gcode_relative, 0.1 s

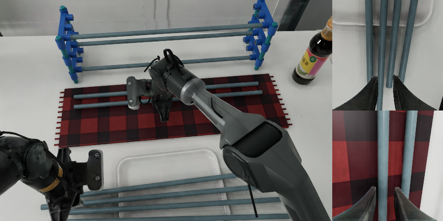R 494 9 31, 35 7 -94, 93 7 35, 22. L 193 189 92, 0 -14 -99, -99 -11 2, 19. Camera 11 12 717, 54 -3 -84, -3 -100 1

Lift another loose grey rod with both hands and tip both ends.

T1 G91 G1 X-3.6 Y-3.7 Z12.0 A0.0 B0.1 C0.2 S24.1
T2 G91 G1 X0.0 Y0.0 Z0.0 A0.0 B0.0 C0.0 S18.0
